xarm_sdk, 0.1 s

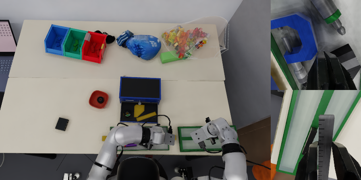R 233 -299 108, 2 0 -100, 91 41 2, 16. L 214 -74 24, 3 0 -100, -99 16 -3, 0. Camera 63 20 1018, 37 0 -93, 3 -100 2
right.set_servo_cartesian([233.1, -299.3, 107.6, 179.1, 0.3, 114.5])
right.set_gripper_position(163)
left.set_servo_cartesian([214.1, -74.0, 24.4, -178.3, 0.0, -99.0])
left.set_gripper_position(0)

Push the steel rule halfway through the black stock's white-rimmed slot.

right.set_servo_cartesian([233.2, -299.1, 107.7, 179.0, 0.3, 114.6])
right.set_gripper_position(0)
left.set_servo_cartesian([210.2, -75.0, 24.4, -179.2, -0.1, -98.8])
